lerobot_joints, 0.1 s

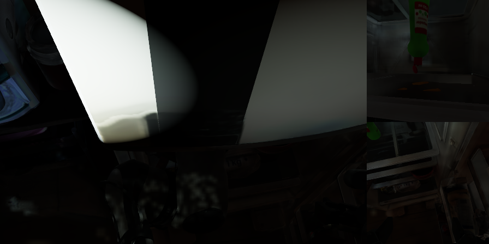R joints -6 -91 -11 -168 -7 106 -9, 243 -309 256, 48 0 -88, 0 -100 0, 89. L joints 41 -60 -81 -153 -33 193 146, 514 -13 286, 98 8 -21, -8 100 0, 62. Camera 35 -14 1091, 39 2 -92, 6 -100 0
{"right_j1.pos": -5.9, "right_j2.pos": -91.1, "right_j3.pos": -10.5, "right_j4.pos": -168.4, "right_j5.pos": -6.8, "right_j6.pos": 105.6, "right_j7.pos": -8.6, "right_grip.pos": 100, "left_j1.pos": 41.0, "left_j2.pos": -60.4, "left_j3.pos": -81.2, "left_j4.pos": -153.0, "left_j5.pos": -33.0, "left_j6.pos": 193.1, "left_j7.pos": 146.4, "left_grip.pos": 70}

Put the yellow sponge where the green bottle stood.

{"right_j1.pos": -5.9, "right_j2.pos": -91.1, "right_j3.pos": -10.5, "right_j4.pos": -168.4, "right_j5.pos": -6.8, "right_j6.pos": 105.6, "right_j7.pos": -8.6, "right_grip.pos": 100, "left_j1.pos": 41.6, "left_j2.pos": -61.1, "left_j3.pos": -81.8, "left_j4.pos": -152.3, "left_j5.pos": -33.2, "left_j6.pos": 192.9, "left_j7.pos": 146.1, "left_grip.pos": 25}
